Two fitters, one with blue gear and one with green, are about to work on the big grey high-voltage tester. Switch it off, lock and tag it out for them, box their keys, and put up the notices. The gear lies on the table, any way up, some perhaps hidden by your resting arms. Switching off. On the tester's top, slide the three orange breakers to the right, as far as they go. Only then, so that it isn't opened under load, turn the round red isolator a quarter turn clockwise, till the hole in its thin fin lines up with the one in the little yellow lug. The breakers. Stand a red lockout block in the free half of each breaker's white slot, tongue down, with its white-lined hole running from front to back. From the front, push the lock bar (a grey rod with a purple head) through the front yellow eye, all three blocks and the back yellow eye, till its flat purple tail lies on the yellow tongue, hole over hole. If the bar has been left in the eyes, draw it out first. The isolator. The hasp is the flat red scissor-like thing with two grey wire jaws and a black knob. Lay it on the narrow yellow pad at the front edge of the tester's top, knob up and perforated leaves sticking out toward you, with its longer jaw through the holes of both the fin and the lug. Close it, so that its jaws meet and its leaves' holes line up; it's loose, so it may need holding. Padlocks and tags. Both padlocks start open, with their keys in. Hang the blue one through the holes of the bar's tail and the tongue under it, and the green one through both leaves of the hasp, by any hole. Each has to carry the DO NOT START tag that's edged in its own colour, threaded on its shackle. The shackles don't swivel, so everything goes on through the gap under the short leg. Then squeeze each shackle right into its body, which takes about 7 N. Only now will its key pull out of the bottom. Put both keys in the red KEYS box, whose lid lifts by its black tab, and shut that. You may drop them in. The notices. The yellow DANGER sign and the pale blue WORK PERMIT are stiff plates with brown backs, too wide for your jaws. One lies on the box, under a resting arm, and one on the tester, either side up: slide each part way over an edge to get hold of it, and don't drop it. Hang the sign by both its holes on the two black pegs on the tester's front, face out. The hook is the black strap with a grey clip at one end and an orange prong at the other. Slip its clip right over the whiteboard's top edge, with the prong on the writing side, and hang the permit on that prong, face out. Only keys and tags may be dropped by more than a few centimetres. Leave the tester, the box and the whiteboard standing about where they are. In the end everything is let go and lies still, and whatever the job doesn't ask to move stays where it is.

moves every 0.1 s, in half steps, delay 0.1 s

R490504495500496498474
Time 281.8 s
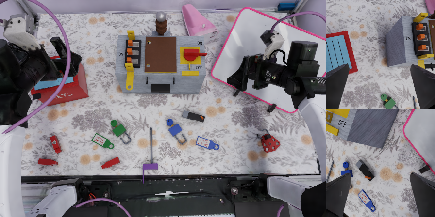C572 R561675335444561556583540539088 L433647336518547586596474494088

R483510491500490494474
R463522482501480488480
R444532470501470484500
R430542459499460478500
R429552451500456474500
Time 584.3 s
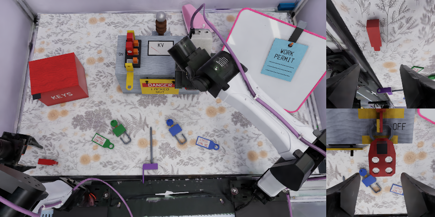C572 R524672330501584554600500499061 L396707273513599499516499599057

L513514481499482488500
L509512491499488490500
L510510497501492492500
L510512497500494494500
L512514495500496494500
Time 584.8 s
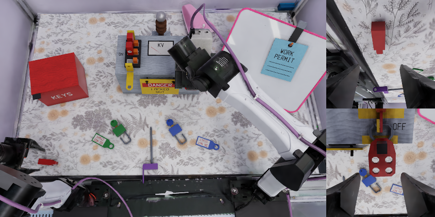C572 R524672330501584554600500499061 L396711271516599499510499600057

L510514495498496494500
L508508497498496494500
L508504497498496494500
L510498495498496494500
L510496495498496494500
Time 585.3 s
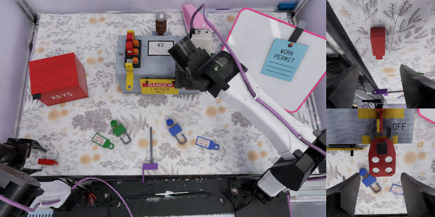C572 R524672330501584554600500499061 L396713271516599499510499600057

L512494493498496494500
L512494493498496494500
L512494493498496494500
L510494493498496494500
L510494495
L506496496
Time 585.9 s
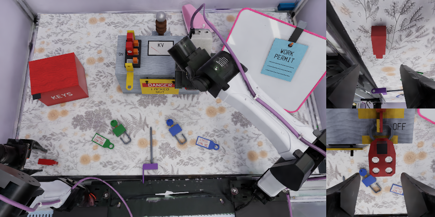C572 R524672330501584554600500499061 L397713271518598499508499600057

L504498498
hold
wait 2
L498514502
L498530502
L498542502
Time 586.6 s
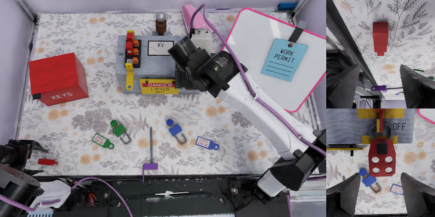C572 R524672330501584554600500499061 L399714270520598499507500600057

L494544506
L490538507
L487532509504500504500
L487530509504500506500
L490528507
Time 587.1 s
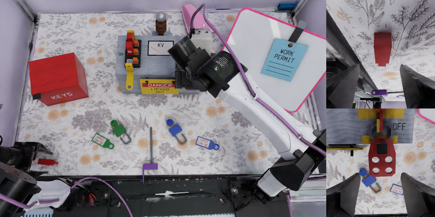C572 R524672330501584554600500499061 L399719270520598499507500600057

L492528507
L490526507
L492526507
L492520507
L492514507
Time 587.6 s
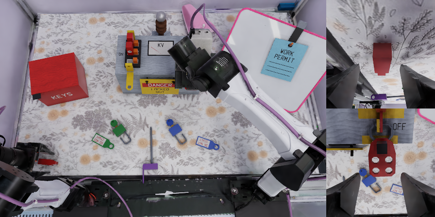C572 R524672330501584554600500499061 L399722270520598499507500600057

L492510507
L492508505
L494508506
L494506504
L496504504
